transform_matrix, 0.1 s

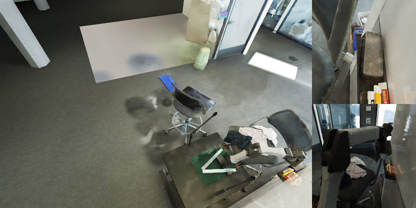R 426 -259 262, 72 -18 -67, -3 -97 23, 57. Camera -874 -213 1658, 26 59 -76, 91 -41 0
matrix: 0.697 -0.035 0.716 0.426 0.141 -0.973 -0.184 -0.259 0.703 0.229 -0.673 0.262; gripper: 0.057

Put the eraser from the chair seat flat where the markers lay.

matrix: 0.691 -0.057 0.720 0.423 0.141 -0.967 -0.212 -0.265 0.709 0.248 -0.661 0.271; gripper: 0.058
